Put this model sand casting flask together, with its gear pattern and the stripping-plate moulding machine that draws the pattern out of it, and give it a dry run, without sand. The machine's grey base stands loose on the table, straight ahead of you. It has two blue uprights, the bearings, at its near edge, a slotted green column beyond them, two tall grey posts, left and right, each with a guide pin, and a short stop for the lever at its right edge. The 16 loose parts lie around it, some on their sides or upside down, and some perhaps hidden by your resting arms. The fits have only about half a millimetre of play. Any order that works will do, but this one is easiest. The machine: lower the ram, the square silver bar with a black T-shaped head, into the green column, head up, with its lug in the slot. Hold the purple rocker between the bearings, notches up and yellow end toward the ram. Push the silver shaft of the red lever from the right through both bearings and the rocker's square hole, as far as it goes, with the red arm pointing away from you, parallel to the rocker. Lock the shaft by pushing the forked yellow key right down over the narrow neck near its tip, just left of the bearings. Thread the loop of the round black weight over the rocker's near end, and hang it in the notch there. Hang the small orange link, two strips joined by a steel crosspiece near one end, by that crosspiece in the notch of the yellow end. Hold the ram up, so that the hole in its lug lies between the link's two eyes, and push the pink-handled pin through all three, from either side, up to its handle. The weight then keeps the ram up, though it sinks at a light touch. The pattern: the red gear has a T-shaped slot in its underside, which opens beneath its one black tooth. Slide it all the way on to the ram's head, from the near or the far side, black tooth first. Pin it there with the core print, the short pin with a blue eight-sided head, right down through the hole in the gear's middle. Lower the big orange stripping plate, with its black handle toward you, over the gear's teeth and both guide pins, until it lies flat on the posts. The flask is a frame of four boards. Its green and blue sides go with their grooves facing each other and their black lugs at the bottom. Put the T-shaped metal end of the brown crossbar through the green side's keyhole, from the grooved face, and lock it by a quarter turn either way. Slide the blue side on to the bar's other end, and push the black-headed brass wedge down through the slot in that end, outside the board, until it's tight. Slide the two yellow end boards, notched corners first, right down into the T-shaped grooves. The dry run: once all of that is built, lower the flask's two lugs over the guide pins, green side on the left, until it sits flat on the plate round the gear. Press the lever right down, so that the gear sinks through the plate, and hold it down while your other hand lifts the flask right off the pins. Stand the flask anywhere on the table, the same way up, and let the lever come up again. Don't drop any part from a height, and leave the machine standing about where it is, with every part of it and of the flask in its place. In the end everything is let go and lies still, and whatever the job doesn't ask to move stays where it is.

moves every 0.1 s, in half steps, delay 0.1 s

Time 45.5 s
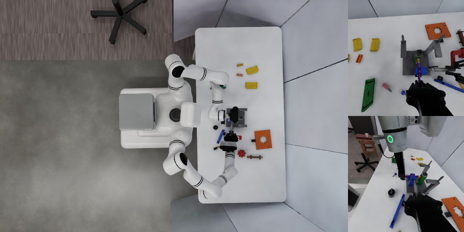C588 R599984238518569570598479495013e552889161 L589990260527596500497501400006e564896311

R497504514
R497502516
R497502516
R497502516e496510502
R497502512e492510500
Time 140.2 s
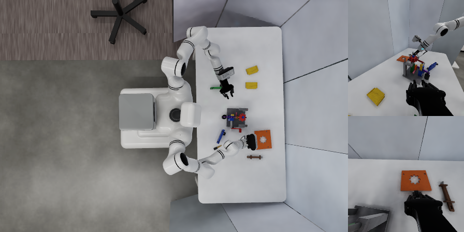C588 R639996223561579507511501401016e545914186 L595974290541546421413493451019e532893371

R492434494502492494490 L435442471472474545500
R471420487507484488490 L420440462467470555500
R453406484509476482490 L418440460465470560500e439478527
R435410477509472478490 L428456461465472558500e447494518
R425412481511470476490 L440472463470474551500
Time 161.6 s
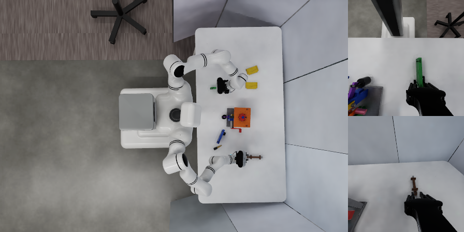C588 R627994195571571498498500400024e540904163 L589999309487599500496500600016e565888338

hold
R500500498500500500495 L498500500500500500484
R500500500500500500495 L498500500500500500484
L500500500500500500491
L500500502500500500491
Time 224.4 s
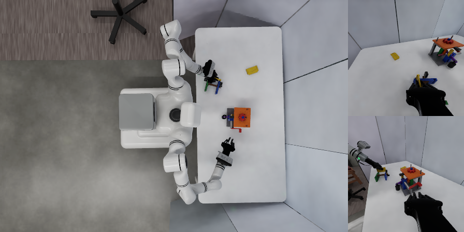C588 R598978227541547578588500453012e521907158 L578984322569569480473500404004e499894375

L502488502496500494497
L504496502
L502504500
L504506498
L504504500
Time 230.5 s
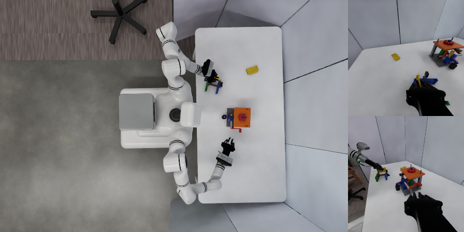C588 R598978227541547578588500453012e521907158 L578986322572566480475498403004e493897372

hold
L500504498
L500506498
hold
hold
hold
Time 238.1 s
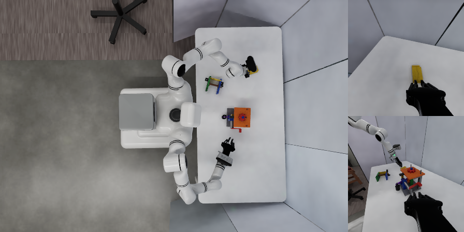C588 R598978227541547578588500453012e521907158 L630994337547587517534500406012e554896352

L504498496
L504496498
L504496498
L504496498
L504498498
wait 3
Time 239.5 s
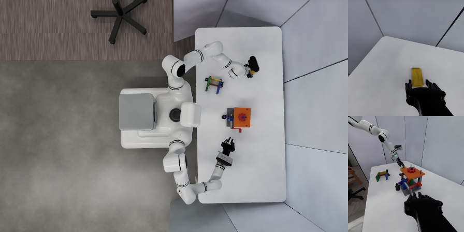C588 R598978227541547578588500453012e521907158 L633995338546587517534500406052e556896348

L500516498
L500512498
L500512500
L500514500
L500516500
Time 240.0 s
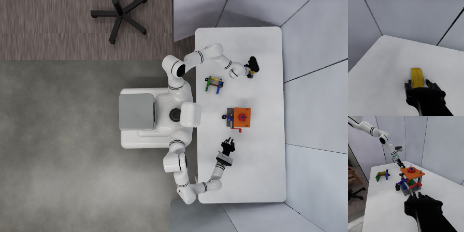C588 R598978227541547578588500453012e521907158 L634998338547587517533500406054e556898346

L500510498
L498504498
hold
hold
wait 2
L498502500500500500480
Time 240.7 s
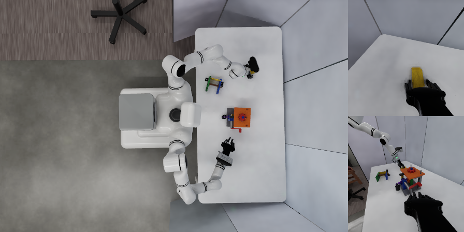C588 R598978227541547578588500453012e521907158 L634999338546587516533500406054e556899345

L498502502500500500480
L498502502500498500486
L498502502500498500491
L498502502500500500492
L498502502500500500492
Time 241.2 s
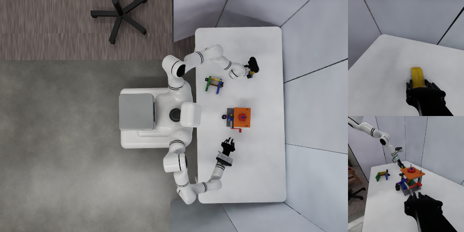C588 R598978227541547578588500453012e521907157 L634999338547587517533500406043e556899345

R488486507508502510500 L498484502
R475472515513504523500 L500466502
R455454526518506543500 L500446494496490494490
R440442533523510557500 L497434484493482488490
R436440535523510563500 L480436455487490475490
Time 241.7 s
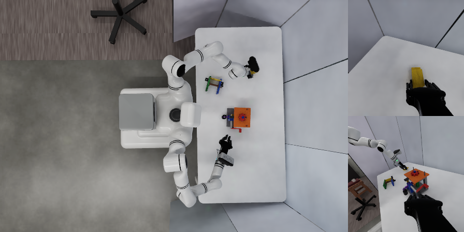C588 R590970232533546582582529451012e521902154 L633992335548586516538497407043e554897349

R434446535521510569500 L467440436481494467490
R444458537517508565500 L451452424485516469490
R452472538513506563500 L449456424493532468490e416540542
R471492529508504546500 L436462421499542472490e412536536
R487504521505502528500e520512511 L428464413503548476490
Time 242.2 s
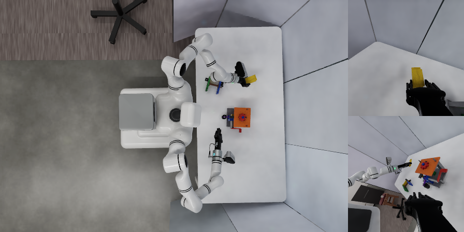C588 R574959244511545589542579455012e527892148 L621978314572569496518476404043e539902361

R495508512503502514500e504516510 L426462409507552476490
R496500508 L426462413511554476490
L424466412511554480490
L424466414511554480490
L426470415511556480490
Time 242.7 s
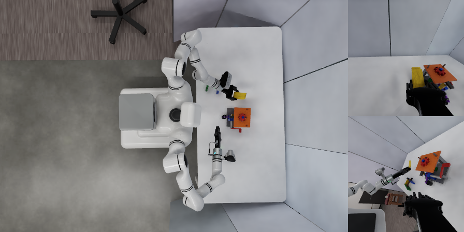C588 R574960245509544589537582456012e529893149 L603969292575557467471484406043e527903366

L428472415511556482490
L432476417511554480490e482496509
L436478415507554478490e482502503
L445492425501548482490
L455502434503546480490
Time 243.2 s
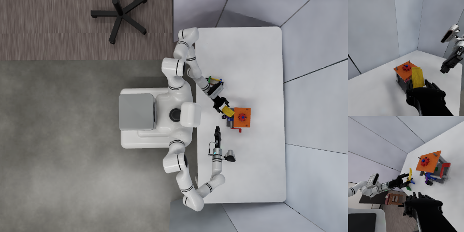C588 R574960245509544589537582456012e529893149 L585963269560549437427500431043e522902369

L478510457501530482490
L493514472497518486490e443544477
L500512490498506494490
L498504496
hold
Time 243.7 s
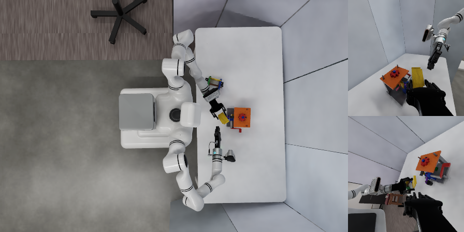C588 R574960245509544589537582456012e529893150 L580966261551543426416509447043e516907366

hold
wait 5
R511504515
R523506529
R532504540500498498500
R528504539
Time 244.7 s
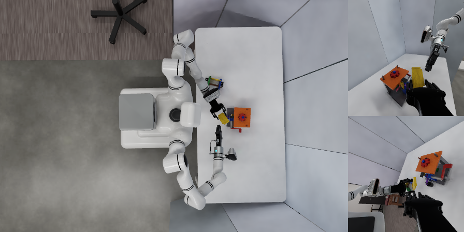C588 R577961249509544589536582456012e532894151 L581965261552543426416510447043e517907366

R524504535
R513504519
R509504516
R509506518
R509504520
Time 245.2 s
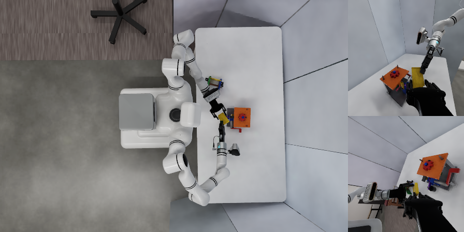C588 R581962254508544589537582456012e537896155 L581965261552543426416510447043e517907366

R509504516
R505504512
R504504510
R503506512
R503506514
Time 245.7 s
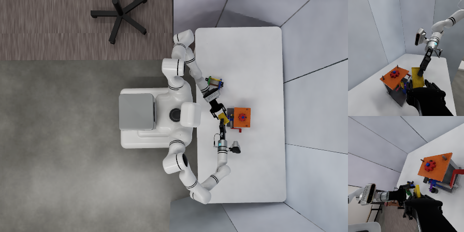C588 R582963257508544589537582456012e539898157 L581965261552543426416510447043e517907366

R501506512
R502502506
hold
hold
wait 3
R502500502500500500488
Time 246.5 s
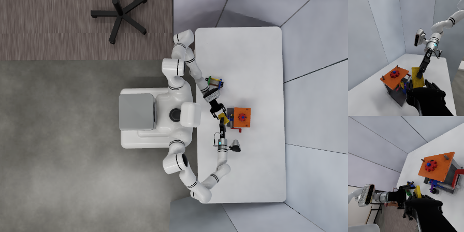C588 R582964259508544589537582456012e539898158 L581965261552543426416510447043e517907366

R500500502500500500488
hold
hold
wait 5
L500500500500500500514
L500500500500500500509
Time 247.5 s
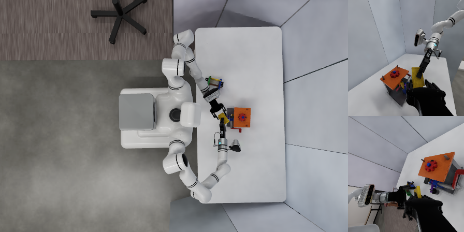C588 R582964259508544589537582456004e539898158 L581965261552543426416510447045e517907366

L500500500500500500506
hold
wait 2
R506488498499496488497 L496484504
R514476497499490478497 L490466510
R526464491500484458497 L489454518
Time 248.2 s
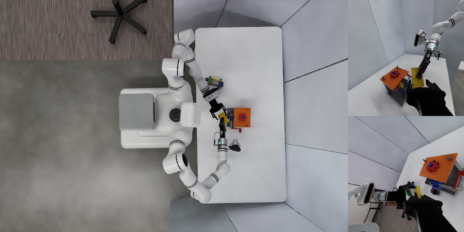C588 R583961259508544590545579458004e539898157 L580962261552542426416509447052e520902368

R531458489499480442497 L491452524502504500500
R523460489497476434497 L506470542516518501500
R521464487497474430497 L517488559528530501500
R521472489497476430497 L531494563536538502500
R518480495497478432497 L537494562538542502500
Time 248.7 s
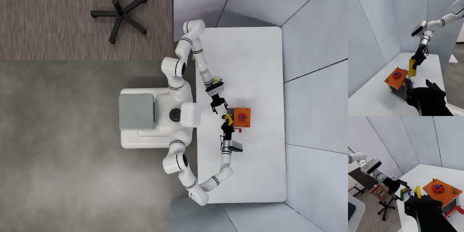C588 R589952257514539591587539470004e536899157 L580956270539553424408512461052e532884374

R516492501497480436497 L548480546538544500500
R514502507497482440497 L551470530536544500500
R507510512496488460497 L553456484534542500500
R505514514497492476497 L552450450532538501500
R506508506501498486497e491522520 L533474443520530499500
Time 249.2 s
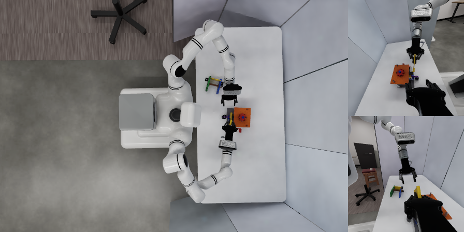C588 R592952258517535592598490485004e533905160 L591950276510577437401514501052e553858364

Re491516512 L512512460510520500500e540522452
L495524486506510504500e519530481
L498508492
hold
hold
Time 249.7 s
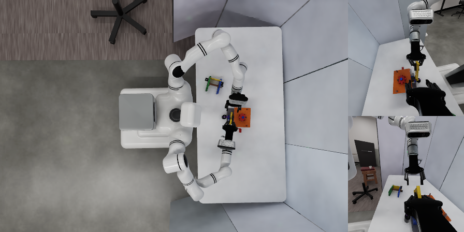C588 R593953259519533592598486485004e532907162 L594950269503581442402513514052e562857354

hold
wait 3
L497502486500500500460
L495504476500500498460
L495502476500502498471
L497506482500502498490
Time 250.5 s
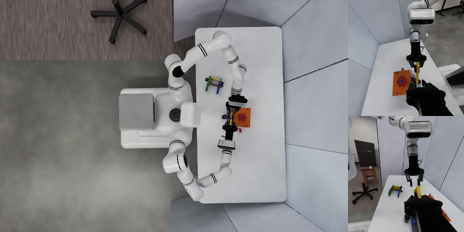C588 R593952259519533592598486485004e532907162 L593950266503581441402513514013e563858352

L501508484e504522496
L499508486e504524500
L496510490
L498512494
L500510492
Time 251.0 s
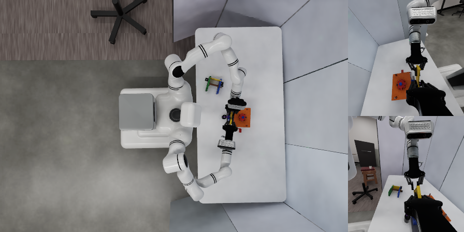C588 R593952259519533592598486485004e532907162 L593952263503581441402514515012e564860351

L500512492
L500506496
Le500510502
Le500508502
hold
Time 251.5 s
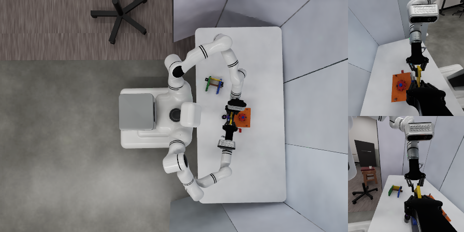C588 R593952259519533592598486485004e532907162 L594953262503581441402514514012e564862350

L500502500500500500488
L500502500500500500488
L500500500500502500495
hold
hold
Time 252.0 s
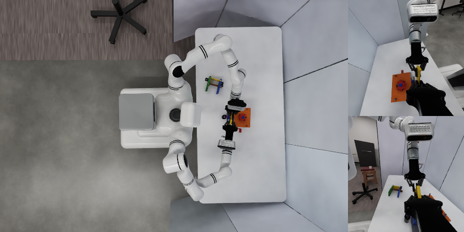C588 R593952259519533592598486485004e532907162 L594954262503581442402514515004e564863350

hold
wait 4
R500500500500500500514
R500500500500500500508
R500500500498500500505
hold
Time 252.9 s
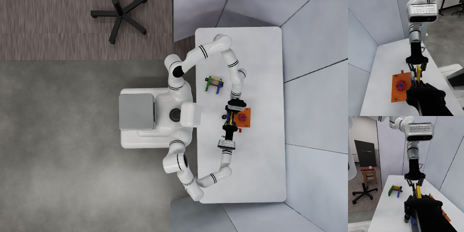C588 R593952259519533592598486485012e532907162 L594954262503581441402514515004e564863350

hold
hold
R501508486 L489500518504494506497
R499514472 L476498535507488512497
R498516460 L461500564515472525497
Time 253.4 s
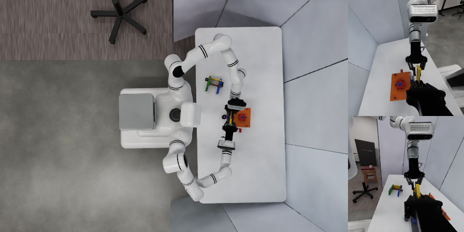C588 R592954256518534592598486487012e531907161 L592953265502582443401510511003e563860351

R502518454 L448500582522462535497
R505528440498510506500 L448504586528456537497e483462515
R503534434495516512500 L456504578530452535497e488474509
R510550416491526516500 L457512574533452534497
R516562405491532516500 L459516570535450532497
